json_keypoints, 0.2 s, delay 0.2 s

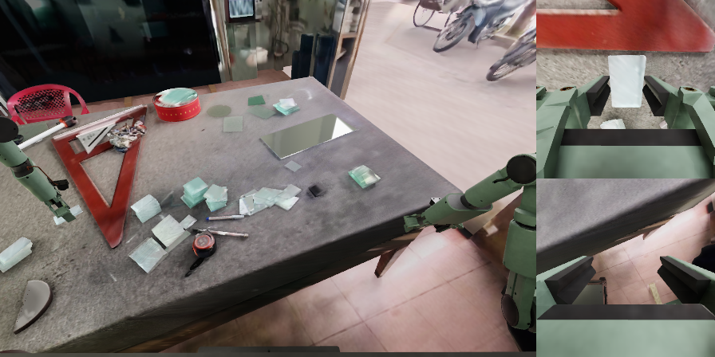R 496 -458 83, 26 0 -97, -2 -100 0, 75. L 560 642 86, 0 1 -100, -69 -72 -1, 43. Base. Camera 106 0 679, 71 0 -70, 0 -100 0
{"right": {"points": [464.9, -457.9, 198.5, 496.9, -410.5, 82.7, 495.3, -505.9, 82.6]}, "left": {"points": [559.8, 641.1, 206.1, 538.0, 619.4, 85.9, 581.8, 664.7, 86.3]}, "base": [0.0, 0.0, 0.000]}

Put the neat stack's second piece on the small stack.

{"right": {"points": [465.0, -457.8, 198.7, 497.0, -410.3, 83.0, 495.6, -505.7, 82.8]}, "left": {"points": [541.5, 698.8, 203.2, 520.1, 678.8, 83.0, 563.2, 720.1, 83.3]}, "base": [0.0, 0.0, 0.002]}
